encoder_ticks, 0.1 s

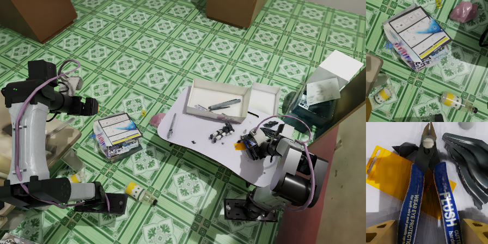R joints -24 86 37 -25 -25 -56, 270 -357 25, 38 28 -88, 57 -82 -2, 51. L joints 12 77 97 -83 6 11, 274 351 310, 45 -2 -89, -2 -100 1, 94. Camera -127 -47 896, 52 3 -85, 5 -100 -1
1775,3030,2463,1762,1768,1414,51,2188,2925,3147,1098,2119,2179,94

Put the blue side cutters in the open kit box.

1772,2915,2526,1645,1762,1412,10,2188,2925,3147,1098,2119,2179,94
